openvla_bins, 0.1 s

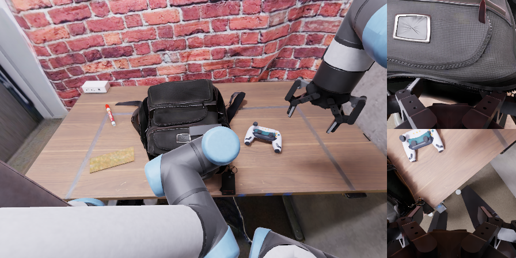R 294 -20 460, 1 70 71, 77 45 -45, 85. L 28 103 634, -10 25 96, 99 -10 12, 85. Camera 644, -2 -69 -72

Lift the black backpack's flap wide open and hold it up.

128 128 128 128 128 128 255 126 113 115 117 132 124 255
